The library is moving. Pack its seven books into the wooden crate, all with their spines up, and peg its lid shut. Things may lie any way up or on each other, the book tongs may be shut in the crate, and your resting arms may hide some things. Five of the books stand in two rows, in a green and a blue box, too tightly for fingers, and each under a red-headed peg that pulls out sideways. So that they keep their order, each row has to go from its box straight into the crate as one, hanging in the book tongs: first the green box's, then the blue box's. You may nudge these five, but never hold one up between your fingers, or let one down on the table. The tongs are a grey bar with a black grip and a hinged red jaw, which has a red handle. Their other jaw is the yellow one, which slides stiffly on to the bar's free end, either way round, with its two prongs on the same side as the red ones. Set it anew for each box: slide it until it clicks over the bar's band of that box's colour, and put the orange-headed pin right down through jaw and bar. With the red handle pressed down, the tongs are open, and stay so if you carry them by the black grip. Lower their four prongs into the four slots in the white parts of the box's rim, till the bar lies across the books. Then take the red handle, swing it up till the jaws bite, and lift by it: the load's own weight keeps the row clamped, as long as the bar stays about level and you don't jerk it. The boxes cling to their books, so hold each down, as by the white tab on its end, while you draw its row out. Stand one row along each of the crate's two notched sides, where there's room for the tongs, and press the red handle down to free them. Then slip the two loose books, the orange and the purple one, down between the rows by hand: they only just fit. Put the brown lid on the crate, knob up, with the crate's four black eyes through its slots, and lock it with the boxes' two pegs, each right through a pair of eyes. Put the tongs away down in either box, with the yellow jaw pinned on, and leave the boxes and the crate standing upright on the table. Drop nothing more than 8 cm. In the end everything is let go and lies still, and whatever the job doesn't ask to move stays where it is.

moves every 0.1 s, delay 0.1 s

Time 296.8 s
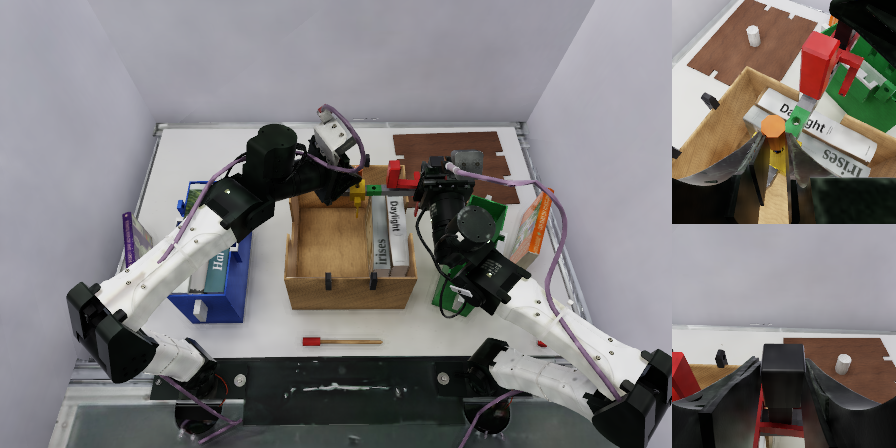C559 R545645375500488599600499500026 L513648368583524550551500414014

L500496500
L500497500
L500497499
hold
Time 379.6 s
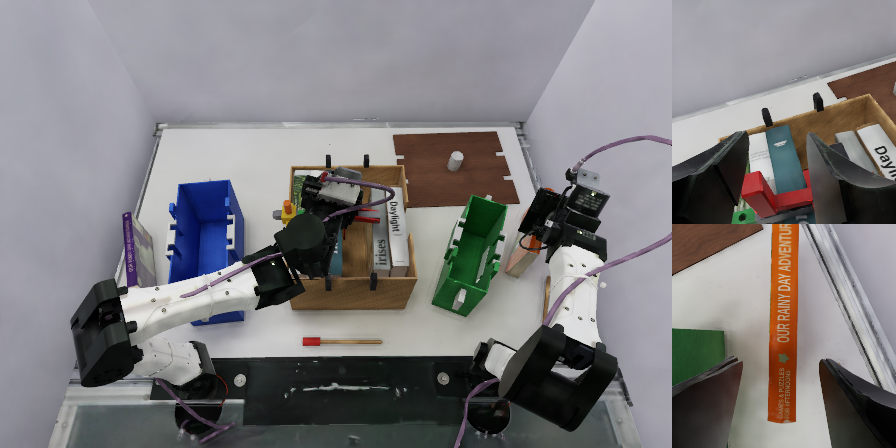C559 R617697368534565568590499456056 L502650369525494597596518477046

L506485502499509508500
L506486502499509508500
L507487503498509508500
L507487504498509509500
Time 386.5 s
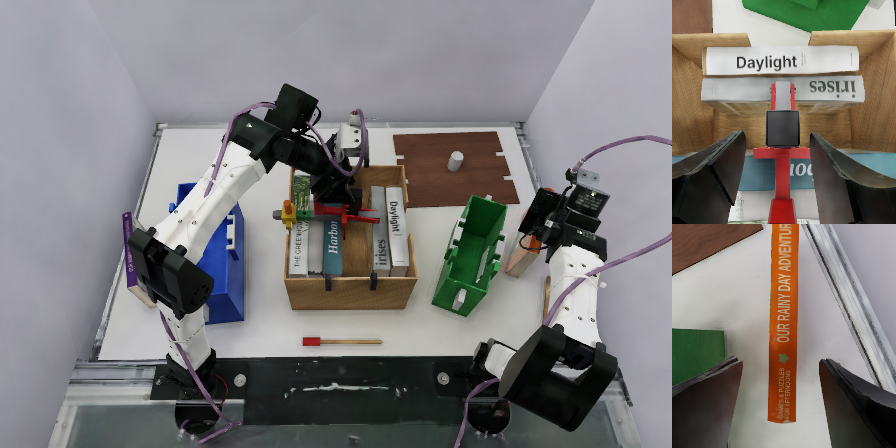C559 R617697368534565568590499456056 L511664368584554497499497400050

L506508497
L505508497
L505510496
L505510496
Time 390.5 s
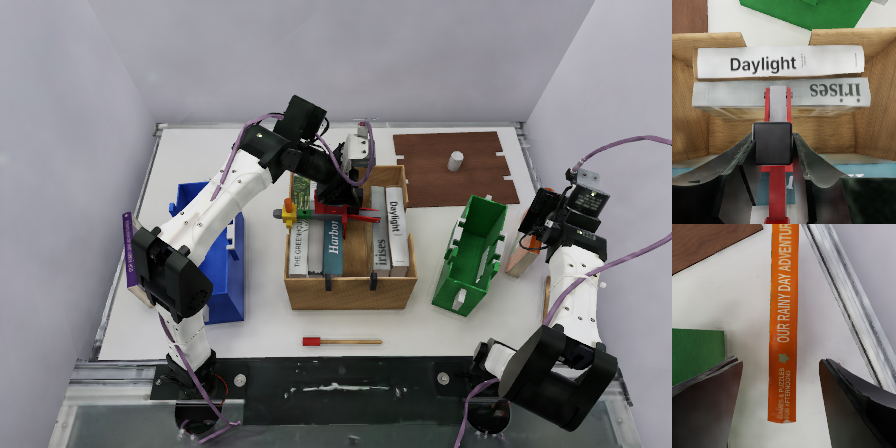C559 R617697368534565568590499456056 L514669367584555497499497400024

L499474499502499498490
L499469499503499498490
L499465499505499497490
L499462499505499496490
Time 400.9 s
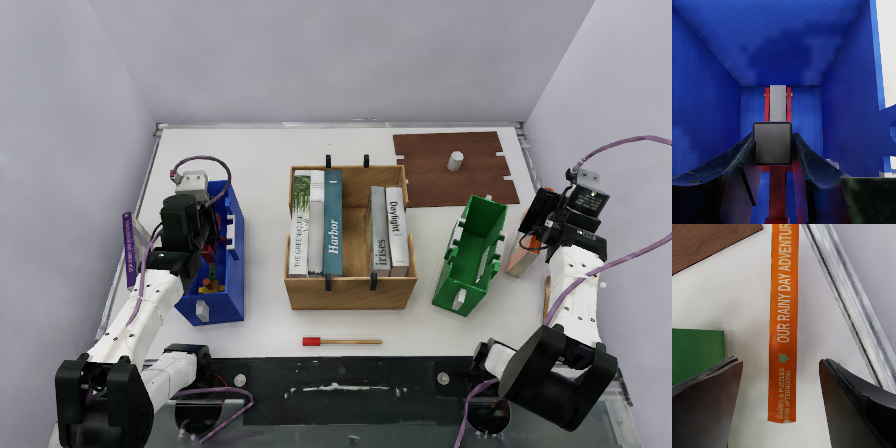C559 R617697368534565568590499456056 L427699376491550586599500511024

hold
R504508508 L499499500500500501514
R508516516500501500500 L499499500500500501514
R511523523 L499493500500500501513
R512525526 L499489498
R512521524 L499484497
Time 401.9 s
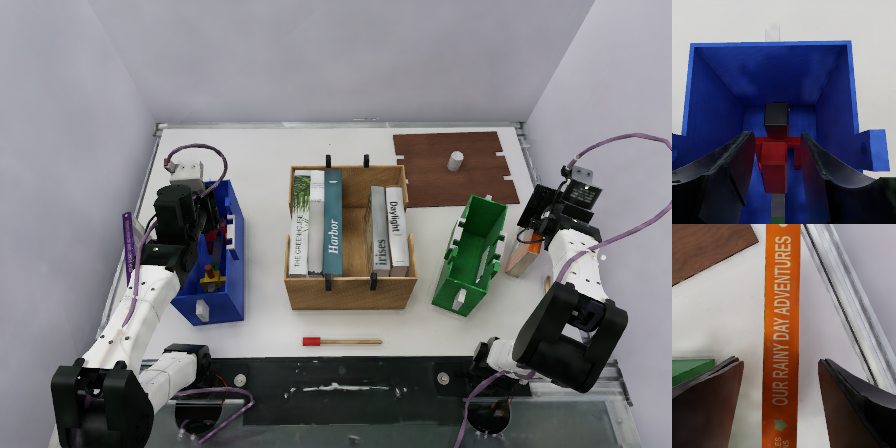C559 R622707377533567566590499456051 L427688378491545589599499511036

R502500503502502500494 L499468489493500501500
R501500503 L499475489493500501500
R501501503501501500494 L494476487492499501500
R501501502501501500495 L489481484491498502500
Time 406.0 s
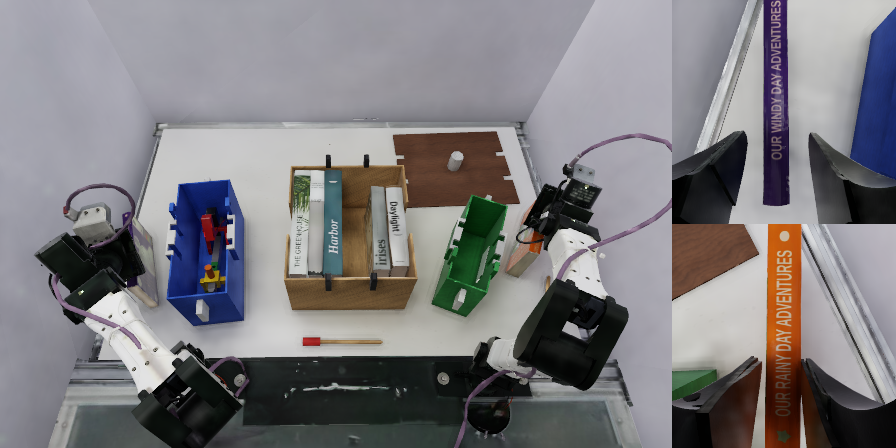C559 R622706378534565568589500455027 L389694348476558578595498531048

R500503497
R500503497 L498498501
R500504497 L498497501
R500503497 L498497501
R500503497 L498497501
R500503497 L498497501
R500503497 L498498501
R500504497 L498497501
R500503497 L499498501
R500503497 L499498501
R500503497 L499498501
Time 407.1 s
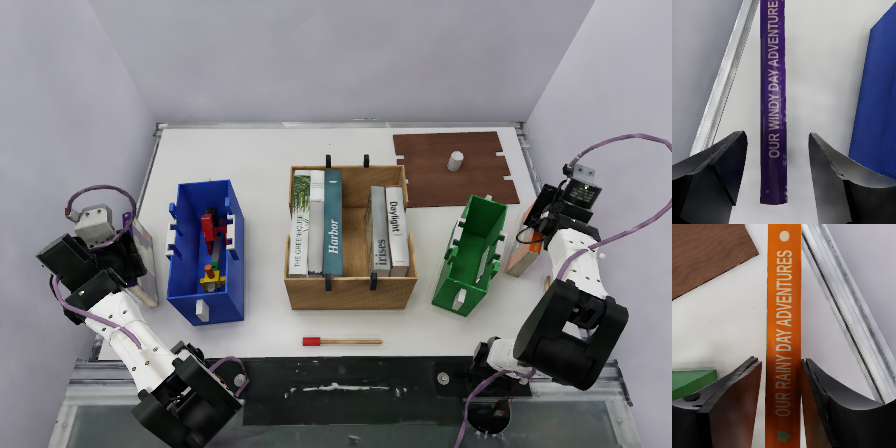C559 R622706378534565568589500455027 L389695348476558577595498531048

R500503497 L499498500
R500503497
R500503497
R500503497
R500503497
R500503497
R500489498
R501474500499500499490
R500465499
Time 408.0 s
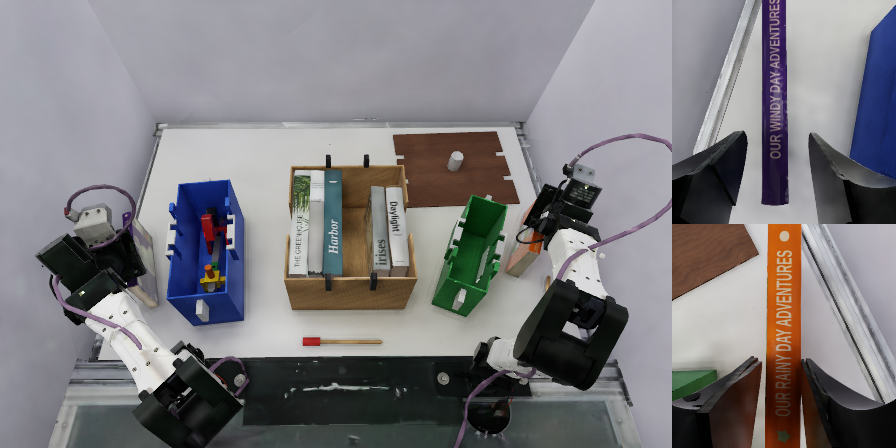C559 R622706378534565567589500455027 L388694348475558578595499531048

R500457500
R497443502503499498490
R493430504506498496490
R488412504507497495490
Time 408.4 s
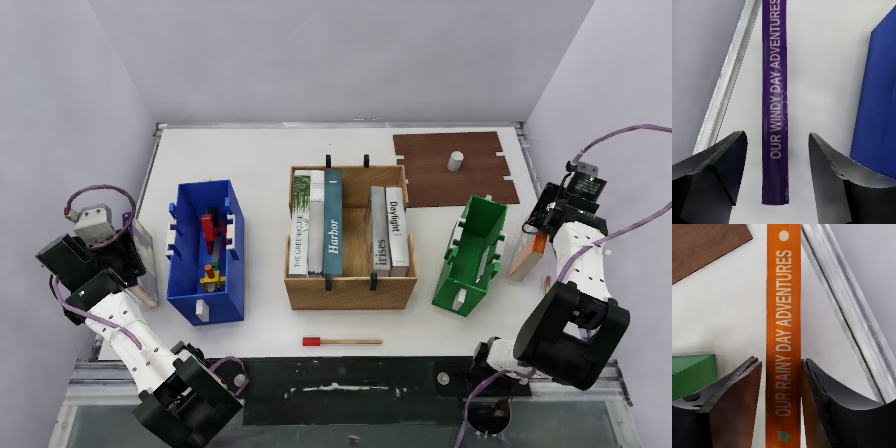C559 R622701375534571562589498454027 L388694348475558578595499531048

R489423503508497495490
R486414498509497495490
R481413493508497495490
R483427493507498496490
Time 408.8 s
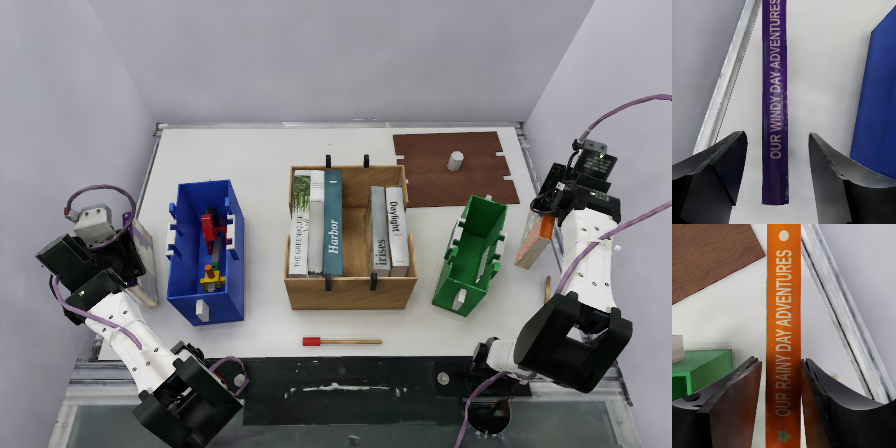C559 R618685376534570563590496456027 L388694348475558578595499531048

R479419493508497496490
R469423492508498497490
R474435492507499498490
R465434496509498498490
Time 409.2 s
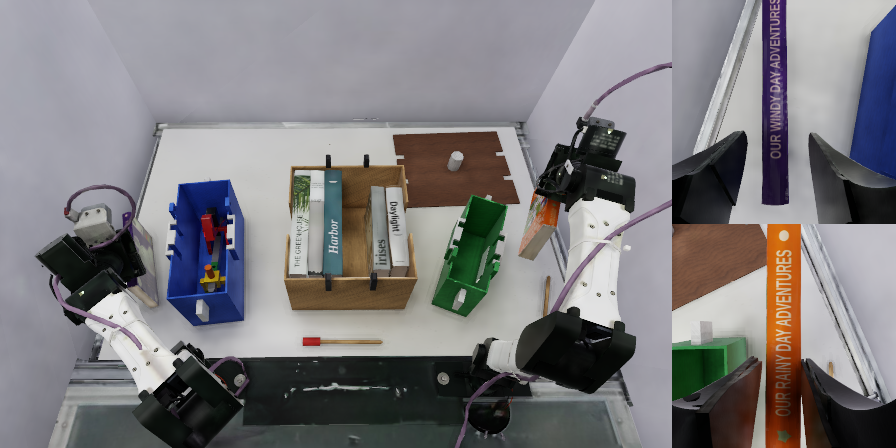C559 R610667376534567566591494459027 L388694348475558578595499531048

R465449495507499500490
R461451495507500500490
R458452499509499501490
R471460498509500501490
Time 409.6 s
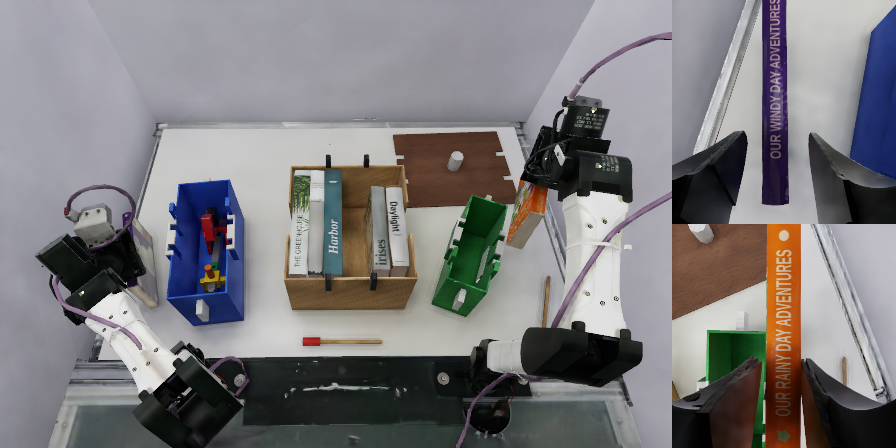C559 R598658376530566569593495463027 L388694348475558578595499531048

R473463498509501501490
R470464499510500500490
R463462500511499500490
R468463501511498500490
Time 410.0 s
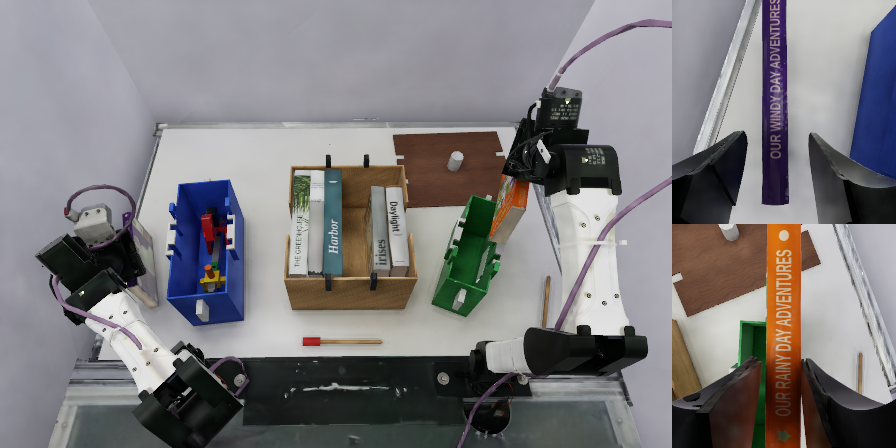C559 R587654377528565570594496467027 L388694348475558578595499531048

R471464500511499501490
R471464500510499501490
R465463500510498501490
R470465500510498502490
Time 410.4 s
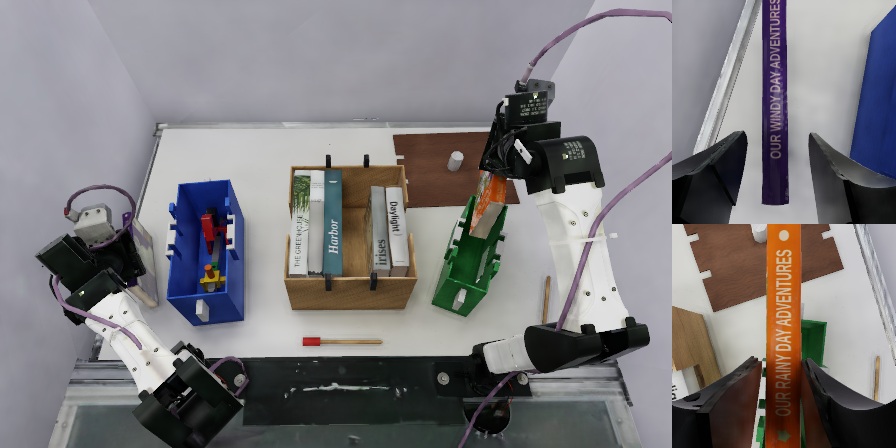C559 R575651378524564573596496472027 L388694348475558578595499531048

R470468499510498503490
R472470497509499502490
R466469497509498502490
R470470498510497503490
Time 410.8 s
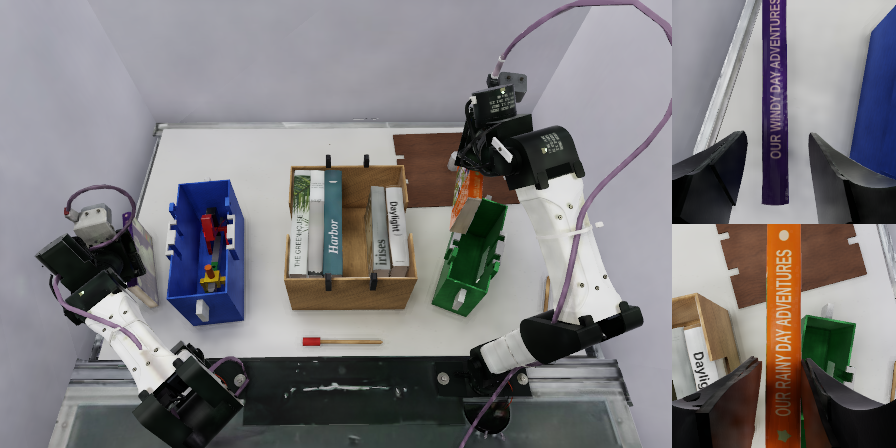C559 R563648379519562576597497478027 L388694348475558578595499531048

R471472496509498503490
R472474495509499502490
R466472495510499501490
R471474496510499502490
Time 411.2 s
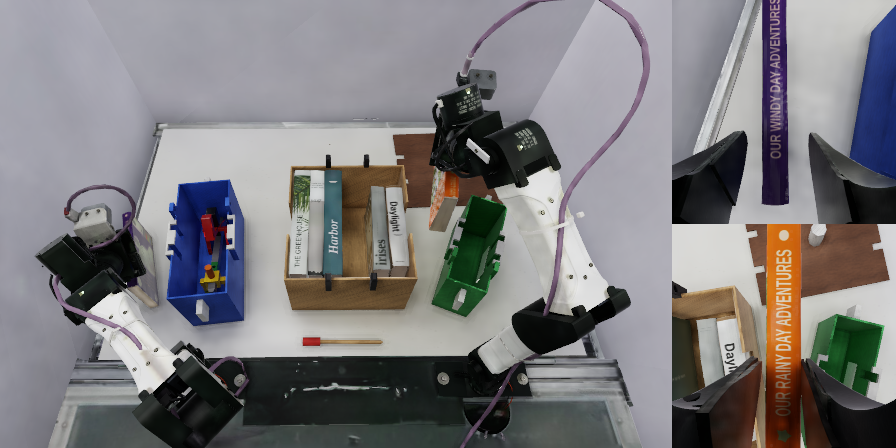C559 R550647378515561578599497484027 L388694348475558578595499531048

R473476494509499502490
R475477493510500502490
R470476491511499502490
R474476492510499503490
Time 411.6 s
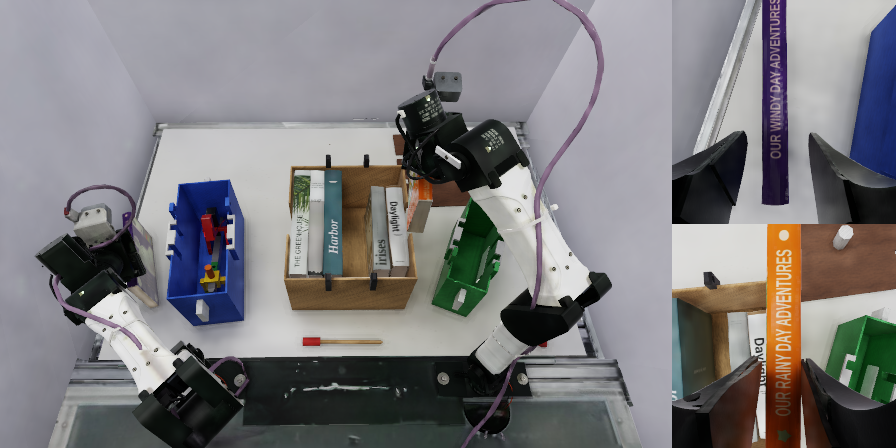C559 R538647377511559580599496489027 L388694348475558578595499531048

R473478492510499503490
R475479493510500503490
R471480490510500502490
R476479492510500503490
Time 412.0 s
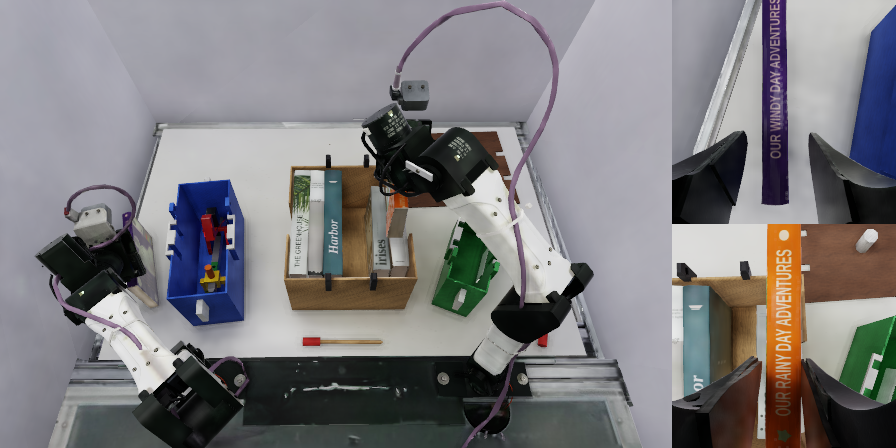C559 R526649374507557581600494495027 L388694348475558578595499531048

R477482491509500504490
R483485492509500504490
R483485492509501505490
R483488494509501504490
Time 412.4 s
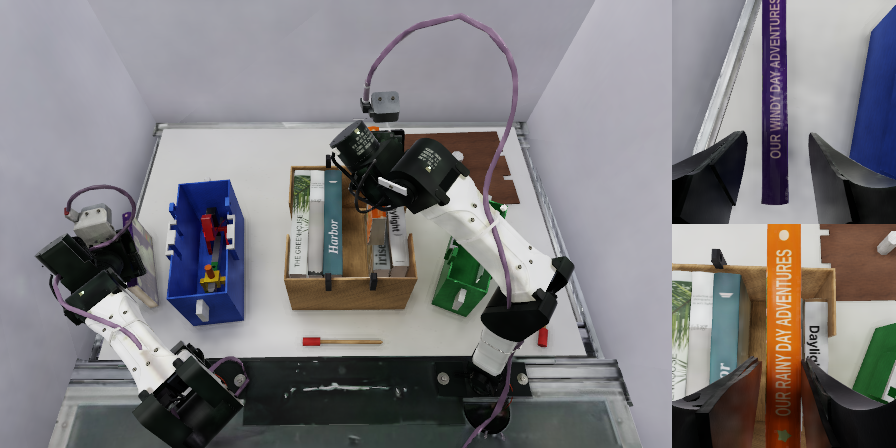C559 R517650371504556583600494500027 L388694348475558578595499531048

R488487497508501505490
R494490501508502504490
R500492503507503504490
R502491503507503505490
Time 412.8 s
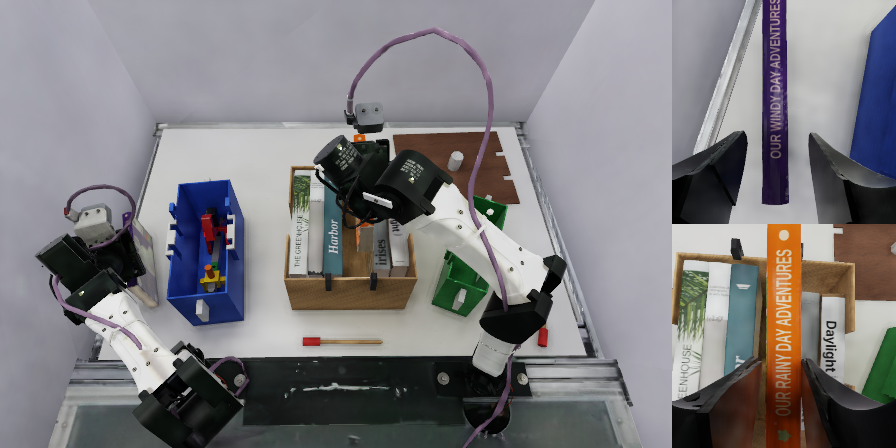C559 R512655369503556583600493501027 L388694348475558578595499531048

R503486501508503506490
R503481501508502507490
R505477500509502508490
R506475499509502508490
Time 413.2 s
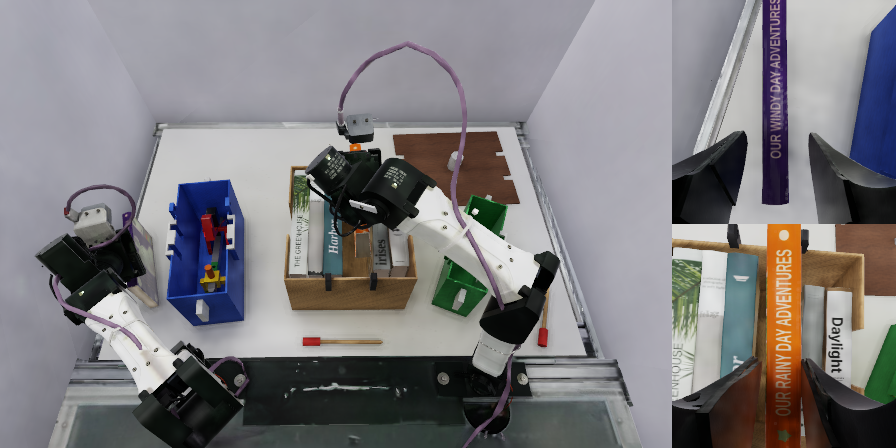C559 R510661369504557582600490502027 L388694348475558578595499531048

R507473499509502509490
R508469499509502509490
R508467499509502509490
R509466499509502508490
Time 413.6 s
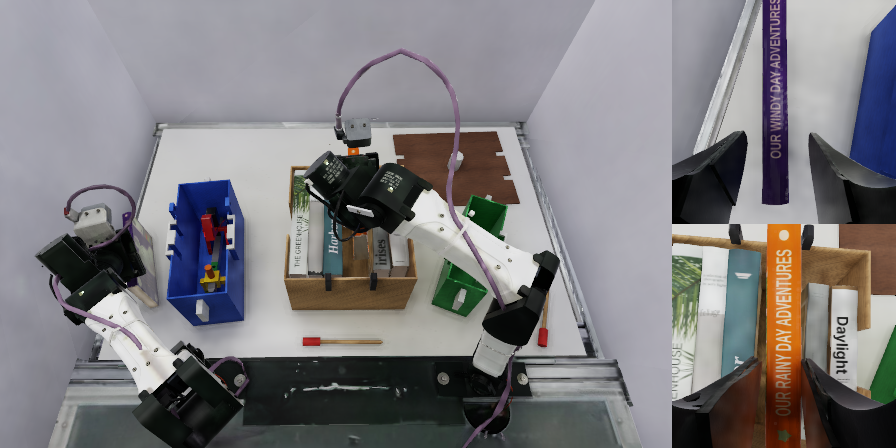C559 R509662369504557582600491502027 L388694348475558578595499531048

R509466499509502508490
R510467498508502507490
R510467498508502507490
R510469498508502507490
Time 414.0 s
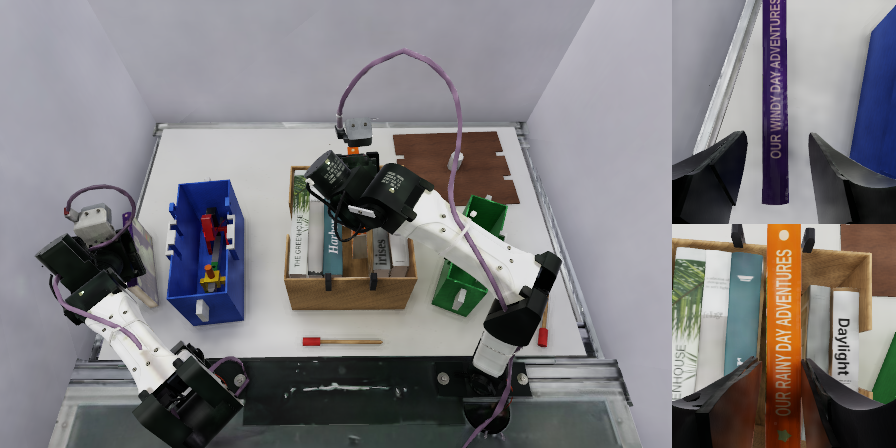C559 R510660369503555583600493502027 L388694348475558578595499531048

R507474500507502506490
R503484501504502503490
R498495502
R495503502
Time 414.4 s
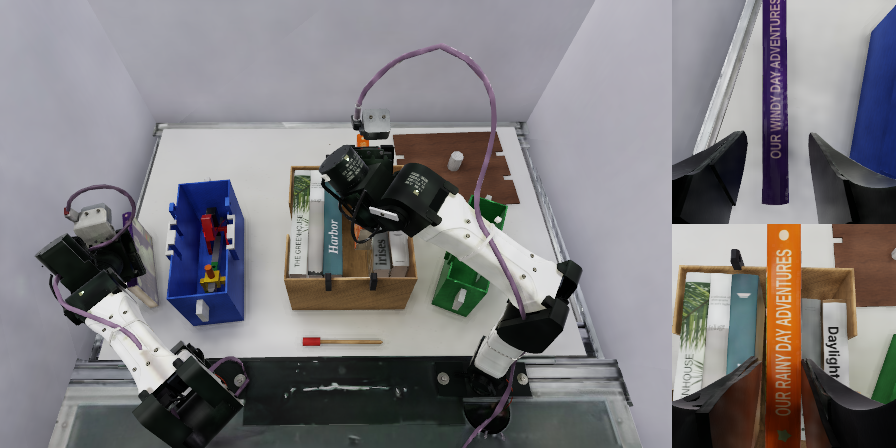C559 R513652369501549587600499499027 L388694348475558578595499531048

R495508502
R496511502497499497490
R496510501498499498490
R498507500
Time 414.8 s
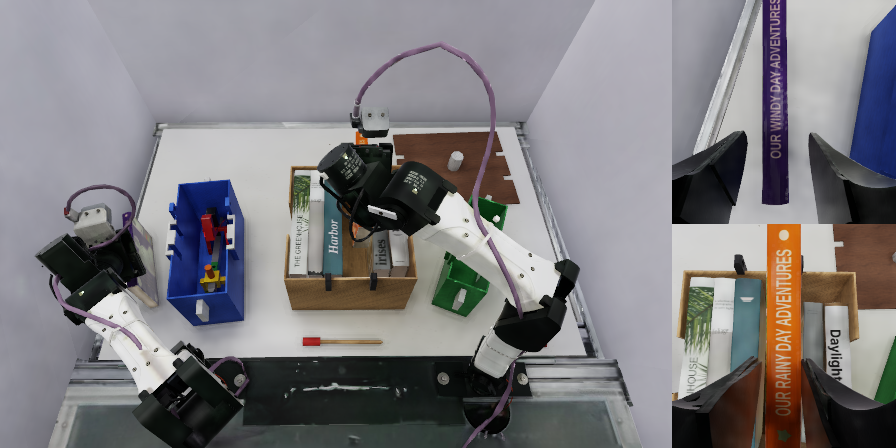C559 R512653370502549587600498499027 L388694348475558578595499531048

R500503499
R500503499
R500503499
R500503499
R500502499
hold
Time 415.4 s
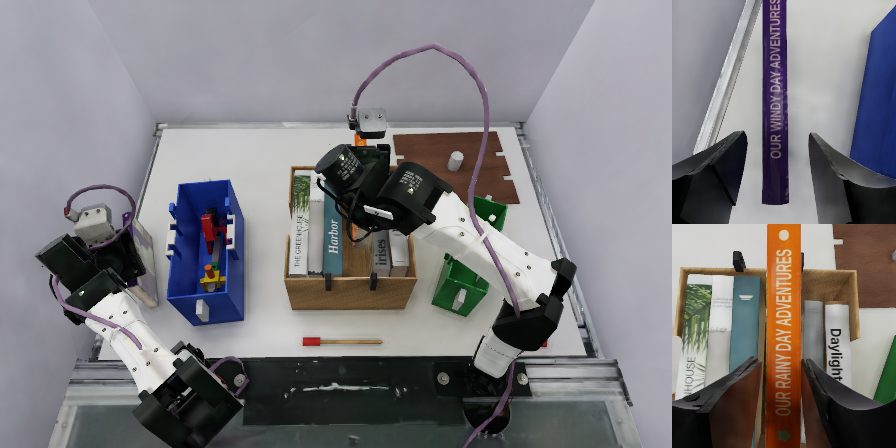C559 R512654370502550587600497499027 L388694348475558578595499531048

hold
R500498499
R500498499
R501497499
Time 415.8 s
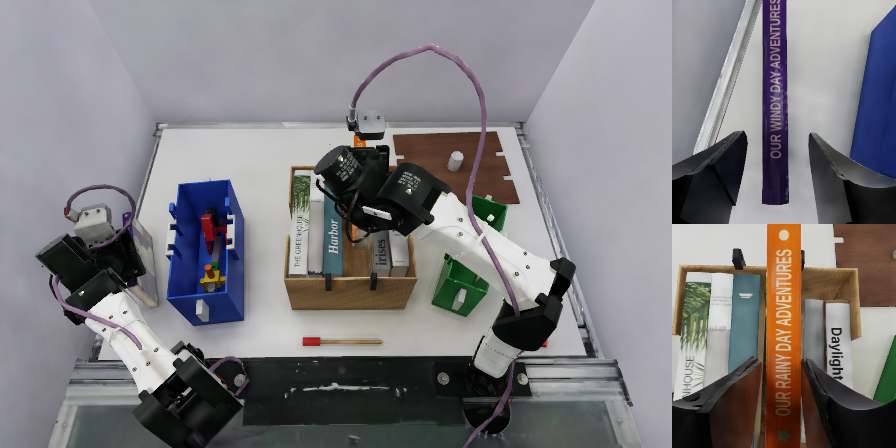C559 R511655370502550586600497499027 L388694348475558578595499531048

R501496499
R502496499
R502496499
R501497500
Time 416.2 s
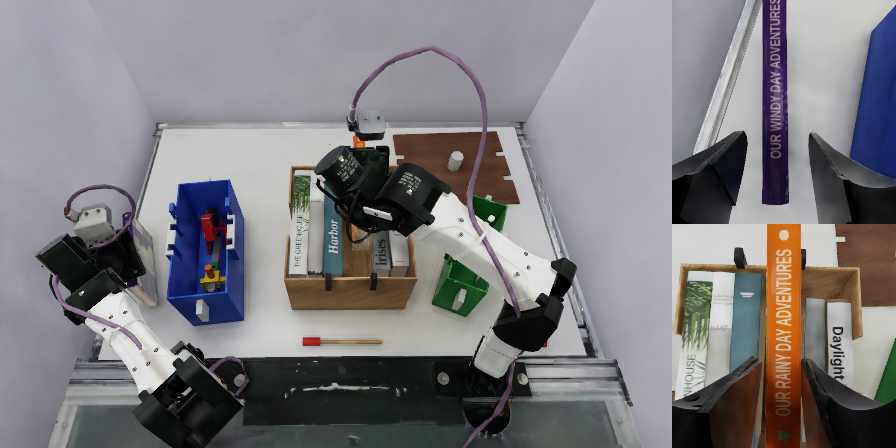C559 R511654369501550586600498500027 L388694348475558578595499531048

hold
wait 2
R497511502499501500490
R495520503498501502490
R494534504497501503490
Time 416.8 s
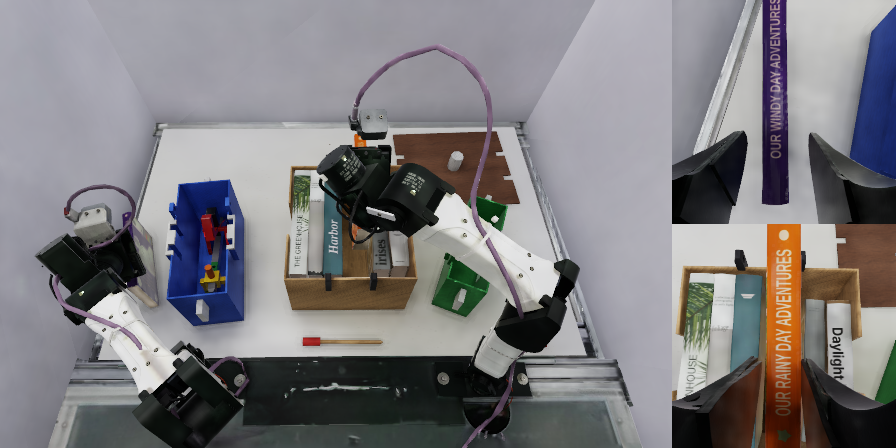C559 R511655369501550586600498500027 L388694348475558578595499531048

R494541503496501504490
R494541503496501507490
R495537505496502510490
R496535506496502511490
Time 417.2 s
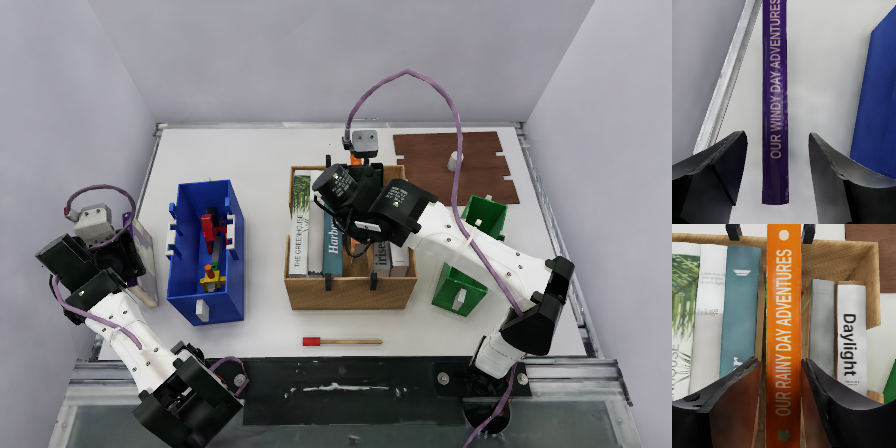C559 R510671369501556583600497500027 L388694348475558578595499531048

R496534506496501511490
R495534506496501511490
R495535505496501511490
R494531505497501510490
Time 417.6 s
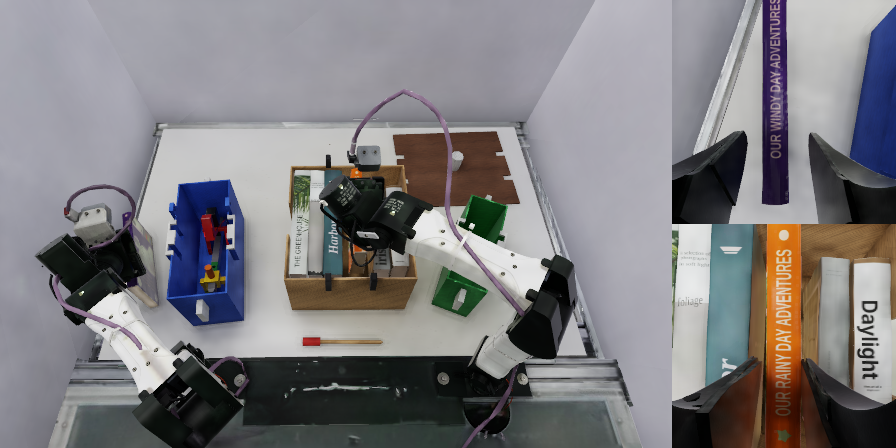C559 R511683370499560580600502500027 L388694348475558578595499531048

R494528504497501510490
R494522504498500509490
R494518504499501508490
R495509503500501506490
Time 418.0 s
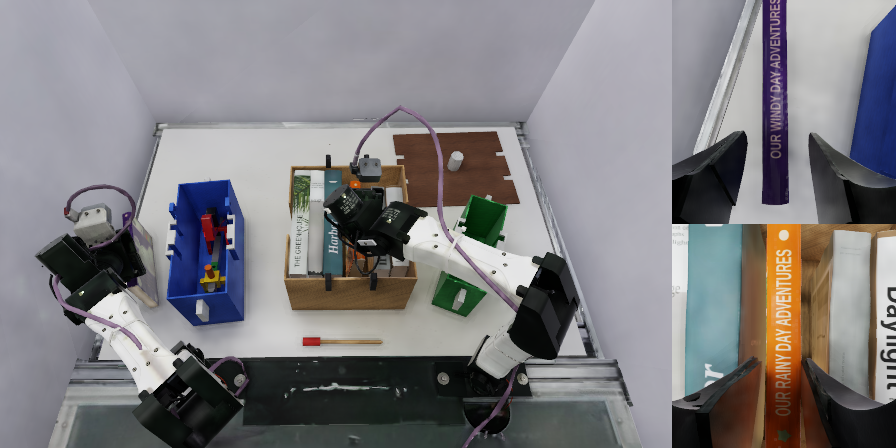C559 R511693370497563577600506500027 L388694348475558578595499531048

R496507503500501506490
R497508503500501505490
R498511502499501504490
R499509501499501503490
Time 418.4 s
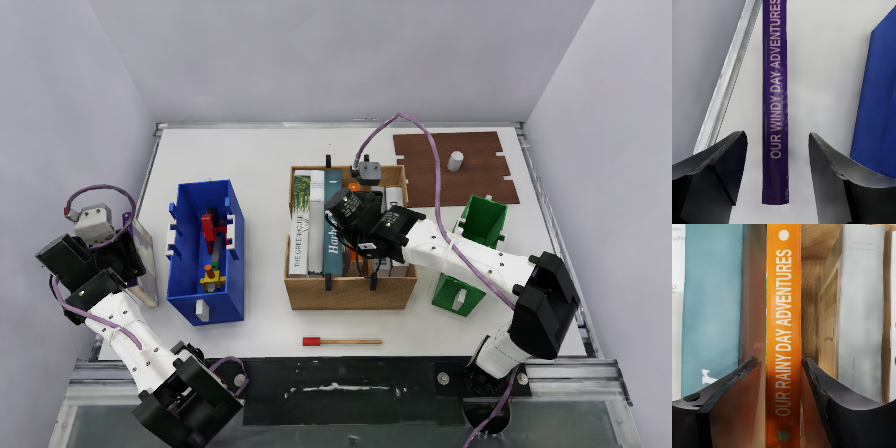C559 R510695370495563577600507500027 L388694348475558578595499531048

R498507502500501503490
R498508502500501503490
R499511501499502503490
R500512501499502503490
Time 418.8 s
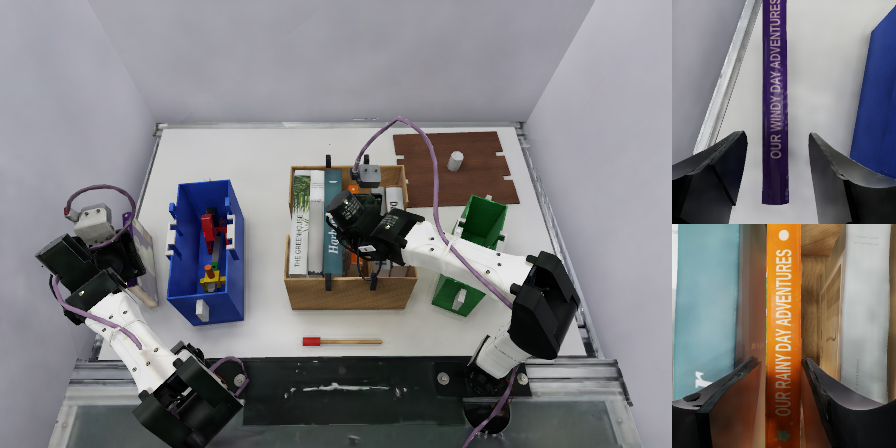C559 R510697371495563578600508500027 L388694348475558578595499531048

R499509501499501503490
R499507502499501502490
R499504502
R498503502
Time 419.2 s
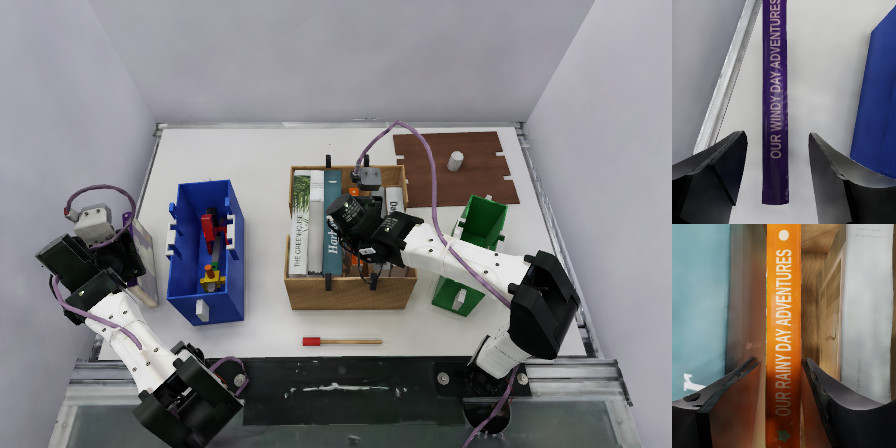C559 R510699371495563577600508500027 L388694348475558578595499531048

R498503501
R498503501
R499503501
R499503501
R499503501
R499504500
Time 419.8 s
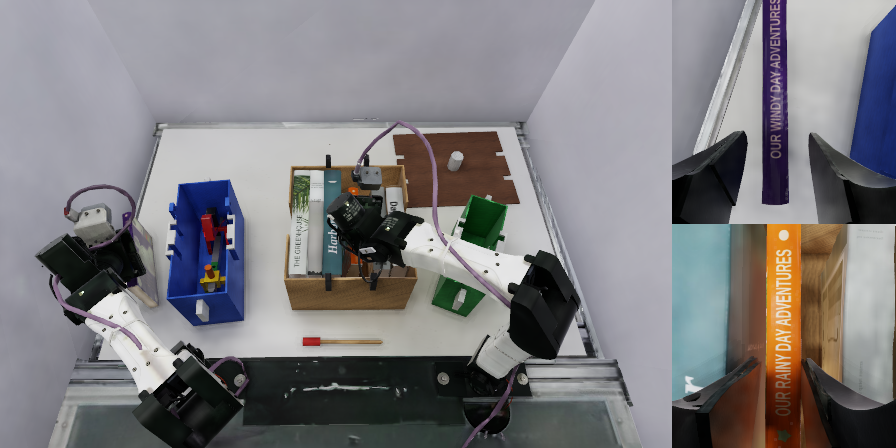C559 R509698371494563577599510499027 L388694348475558578595499531048

R500504500
R500504500
R500503499
R500503499
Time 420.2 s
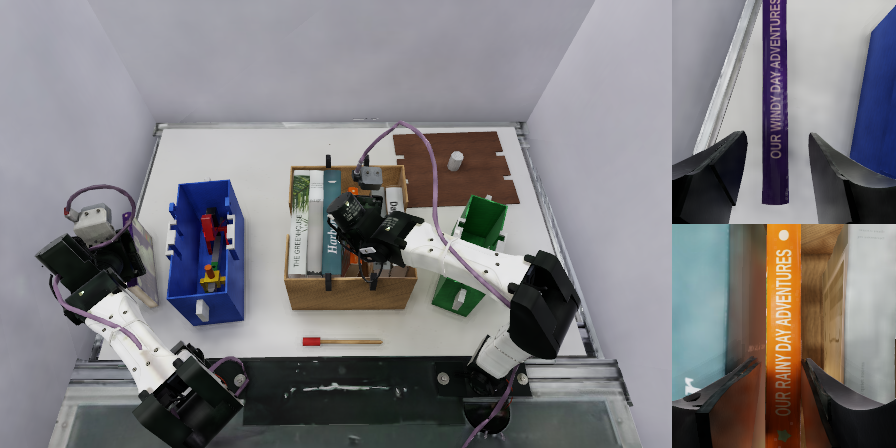C559 R509699371494563577599511499027 L388694348475558578595499531048

R500503499
R500503499
R500503499
R500503499
R500503500
R500503500
R501503500
R500503499
R500502499
R500502499
R501502500
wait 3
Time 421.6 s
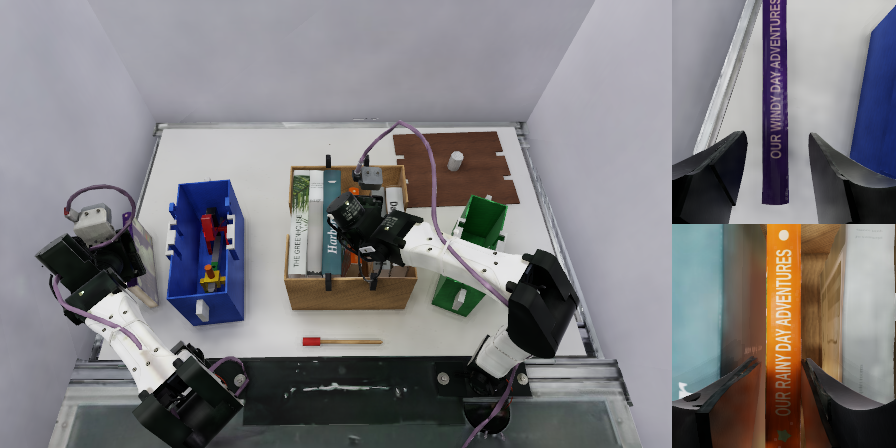C559 R510699372495563577599510498027 L388694348475558578595499531048

hold
R500500500500500500514 L497505507
R500499500500500500509 L494511515
R500500500500500500508 L492515521
R497500498 L491516524501499501500
R497489495 L493516521
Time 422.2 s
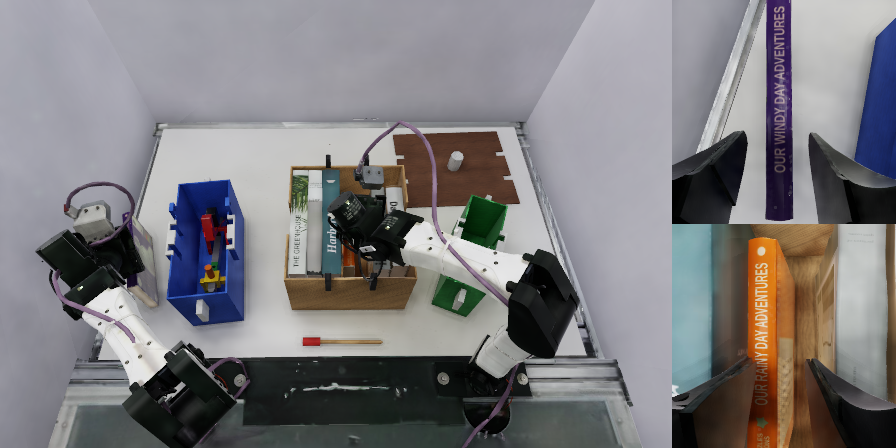C559 R511699372496563578600509497036 L386697352476559577595498531048

R498479492 L494515518
R498467487 L495513516
R499456483 L496515515
R509450488499502499500 L498514510
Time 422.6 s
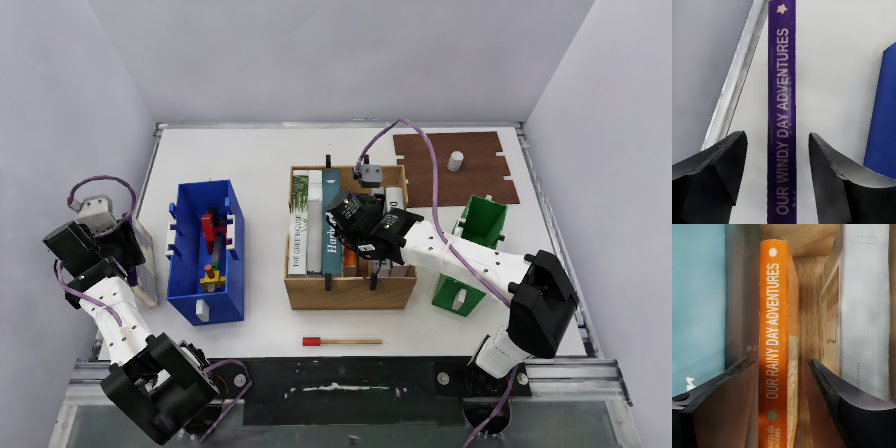C559 R508694371494563578599511499036 L384699357474558577595499532048

R521448494498506497500 L500511506
R525458497498507496500 L502508502
R533472508498510493505 L503508501
R542488519497512489505 L504509500
